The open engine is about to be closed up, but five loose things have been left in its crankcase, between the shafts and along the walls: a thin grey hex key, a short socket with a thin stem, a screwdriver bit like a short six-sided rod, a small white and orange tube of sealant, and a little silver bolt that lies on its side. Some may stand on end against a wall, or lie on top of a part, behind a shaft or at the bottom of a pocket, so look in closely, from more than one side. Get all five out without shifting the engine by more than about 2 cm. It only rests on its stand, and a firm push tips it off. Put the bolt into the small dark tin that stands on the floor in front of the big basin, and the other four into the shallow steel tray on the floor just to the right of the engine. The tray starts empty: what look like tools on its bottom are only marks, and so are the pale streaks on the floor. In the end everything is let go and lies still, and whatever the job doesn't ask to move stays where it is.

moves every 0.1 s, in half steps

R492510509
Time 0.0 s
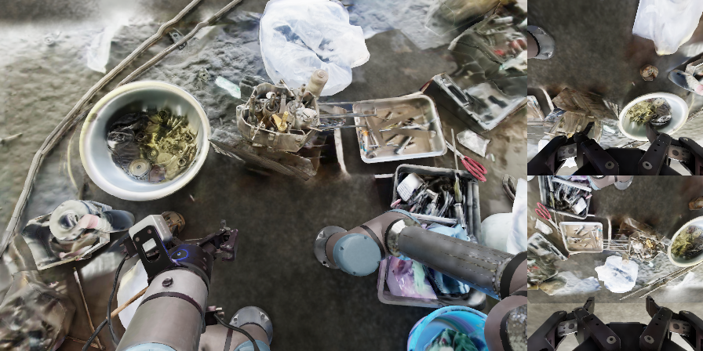C579 R578548319493588547401498488088 L475623246495589546400498491088

R469538536494498500500
R434582573489496503500
R394638609480494503500
R357700637473492505500
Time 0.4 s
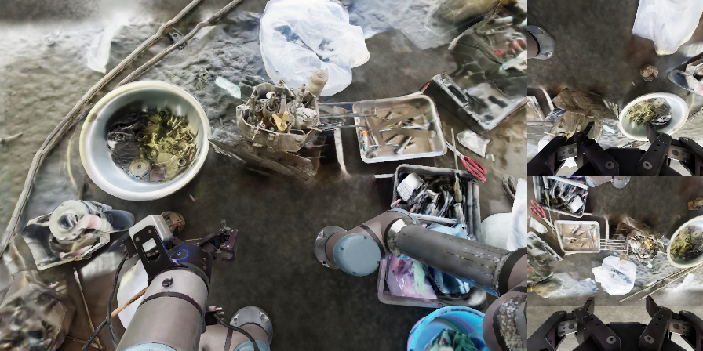C579 R571556327491590543401497487088 L475623246495589546400498491088

R380674612477494503500
R362718614473494505500
R399666581480496503500
R381716580475494504500
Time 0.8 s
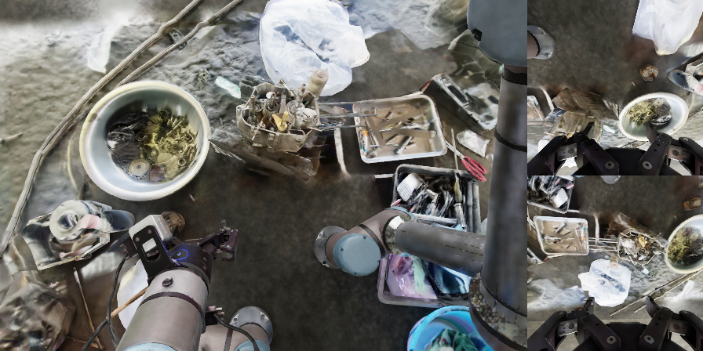C579 R557577339489593534401494485088 L475623246495589546400498491088

R368762573470494502500
R393720556476494502500
R388756543473494502500
R422690525479496502500
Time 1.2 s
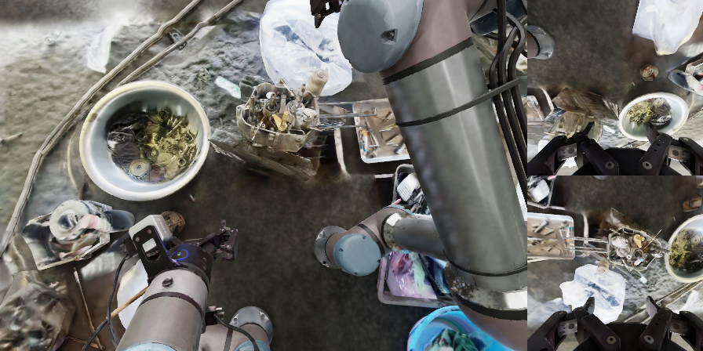C579 R542607348487597523402491483088 L475623246495589546400498491088

R420714512477496501500
R425722498476496502500
R430718489477496501500
R446684485480498501500
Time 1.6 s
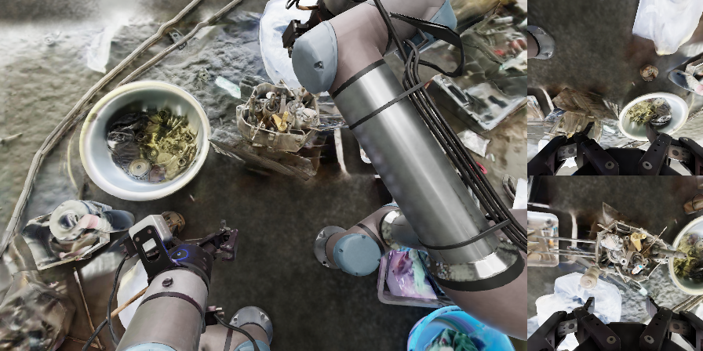C579 R533633349486598513402489483088 L475623246495589546400498491088

R464628485486498500500
R478578488492500500500
R488540492
R493520496
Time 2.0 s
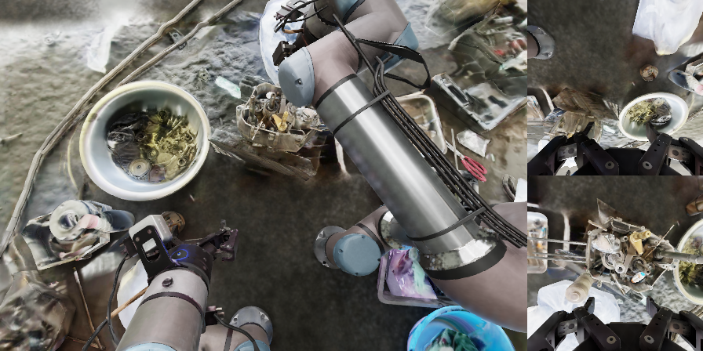C579 R529645348486599509402488483088 L475623246495589546400498491088

R496510499
R497506500
hold
hold
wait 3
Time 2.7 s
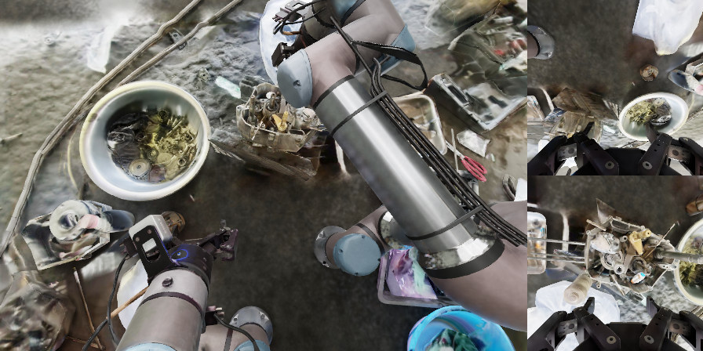C579 R529646348486599509402488483088 L475623246495589546400498491088

hold
hold
R501482501500500500460
R503468503500500500460
R511450491500498500460
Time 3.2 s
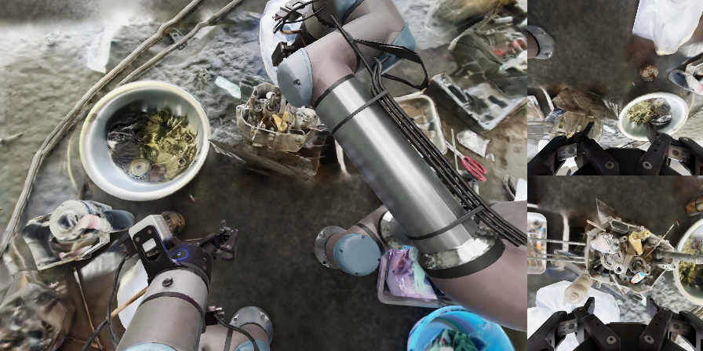C579 R529645347486599508402488483081 L475623246495589546400498491088

R518436481
R536422457503486497460
R550408435507476496470
R558408420510464493482
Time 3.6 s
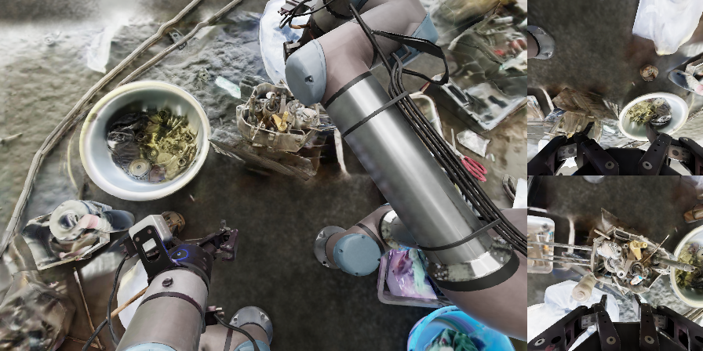C579 R532636343487599508403489478042 L475623246495589546400498491088

R563410413511454491482
R561416412512448490492
R560420413512444490500
R558426418512446490500
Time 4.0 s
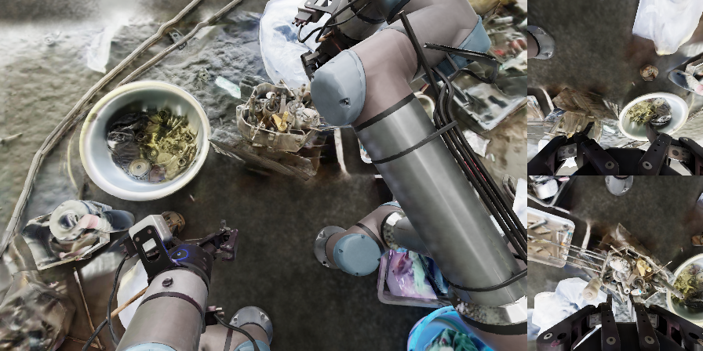C579 R540626333489599511409494459029 L475623246495589546400498491088

R554432422511448491500
R541450442508462494500
R529466461505474494500
R516478477503486497500
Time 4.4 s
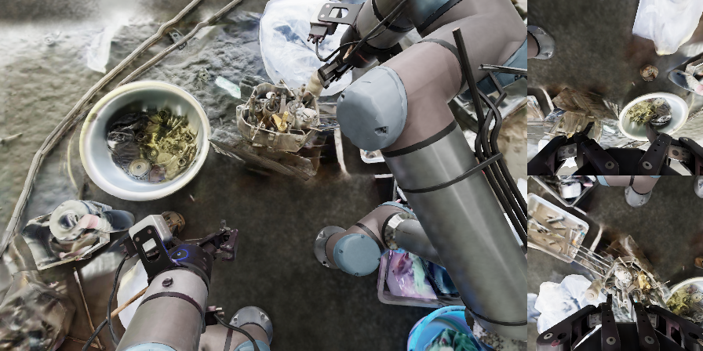C579 R545620325490599512418498443029 L475623246495589546400498491088

R508486488501492499500
R505492494
R503494497
R501494499
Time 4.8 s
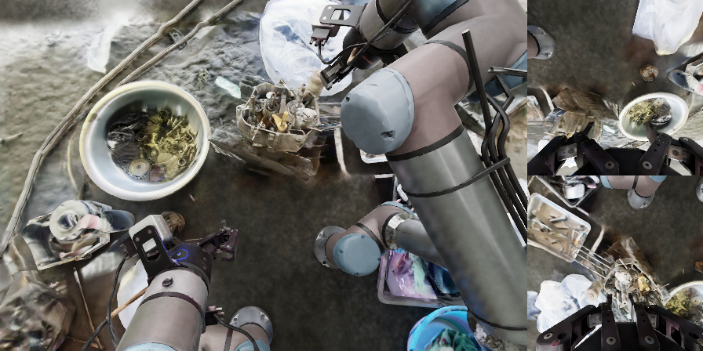C579 R545619325490599512419499441029 L475623246495589546400498491088

R501496499
R501496499
R501496499
R501496499
R501496499
R503496500
R503496500
hold
R501506499501496499500
R504528493504486498500
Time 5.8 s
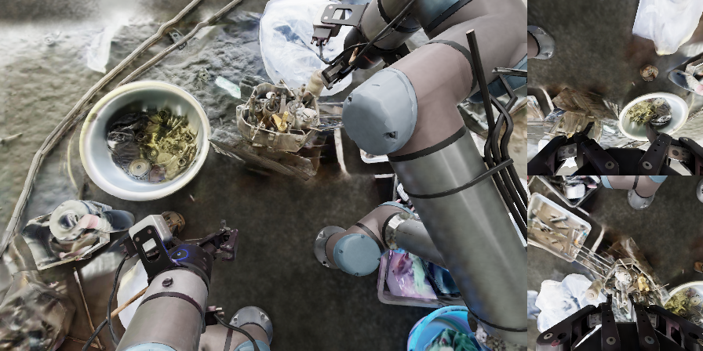C579 R546619324490599512419499441029 L475623246495589546400498491088

R507558484508468494500
R510596471511448491500
R516628463515432487500
R521652454517420485500
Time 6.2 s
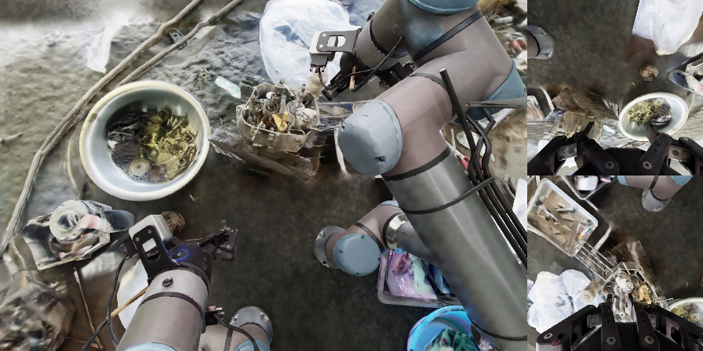C579 R547628321490598515432504427029 L475623246495589546400498491088

R527664448518416484500
R528664447518416484500
R528648450517426485500
R523618461514442488500
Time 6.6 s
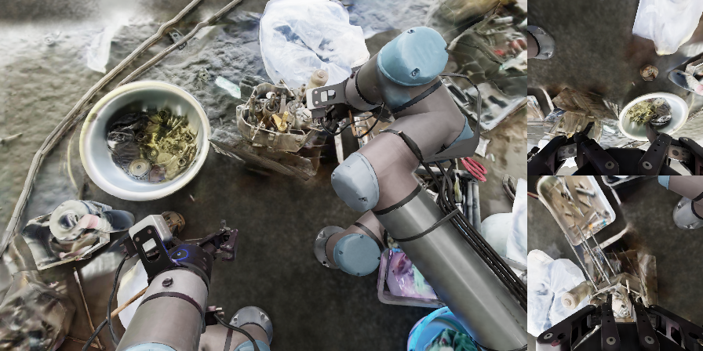C579 R550647315491598519461514409029 L475623246495589546400498491088

R516580474508462491500
R509548484505478494500
R505526491503488497500
R501514496
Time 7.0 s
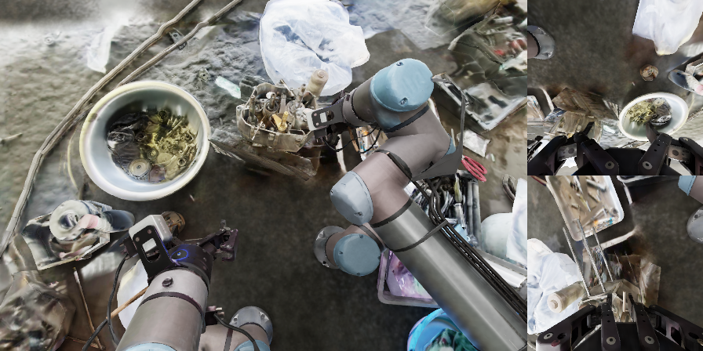C579 R551654313491597521473517405029 L475623246495589546400498491088

R501508499
R500506500
R500504500
hold
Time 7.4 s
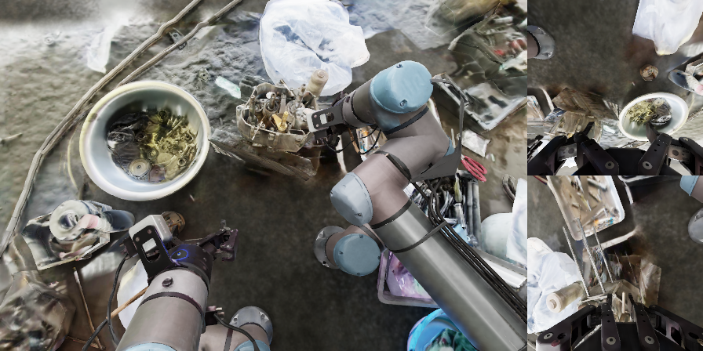C579 R552655313491597521474518405029 L475623246495589546400498491088

hold
R499510499501500501500
R499520499502500504500
R499526499
R497532497503500506500
R499534499
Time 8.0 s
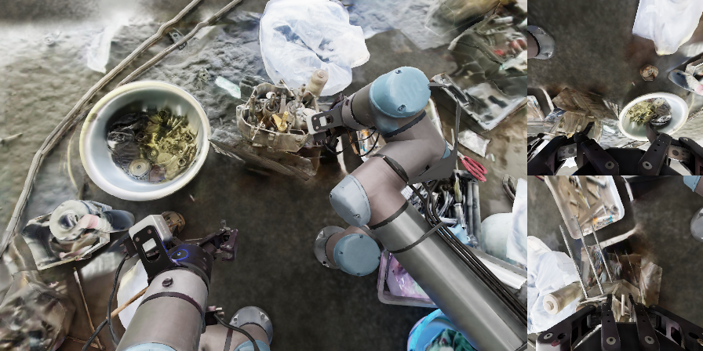C579 R551657312489597522473518405029 L475623246495589546400498491088

R497534497
R497534497
R498532496
R500524497
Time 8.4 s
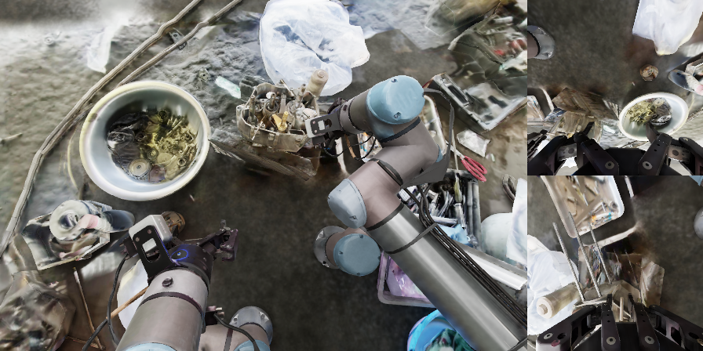C579 R551661312488597522473519405029 L475623246495589546400498491088

R500516497
R500510500500502500471
R500506500500502500471
R500504500500500500471
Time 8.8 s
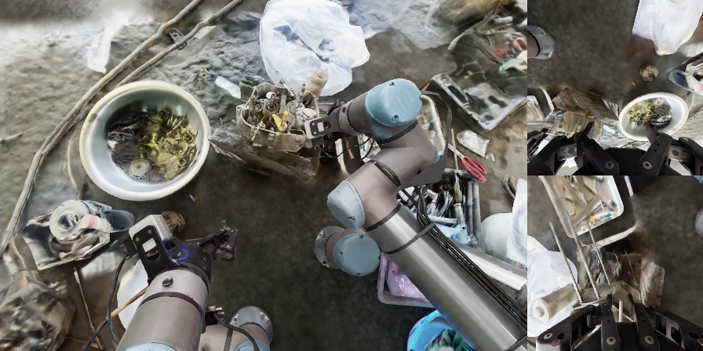C579 R551663312488597522473519406029 L475623246495589546400498491088

hold
R500502500500500500485
R500502500500500500495
R501484501500500500495
R504468504500500500495
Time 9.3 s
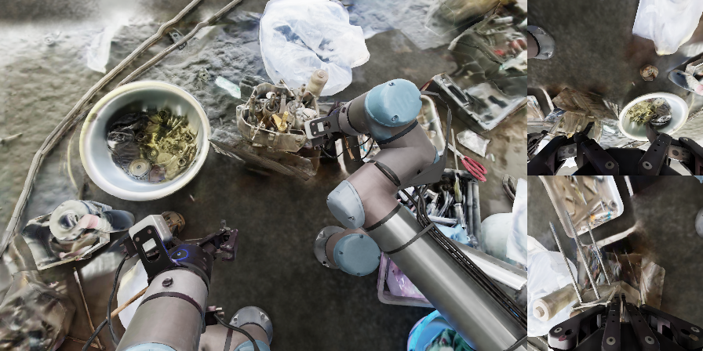C579 R551662312488597522473519406005 L475623246495589546400498491088

R526438513
R545412523
R570394530
R590386536
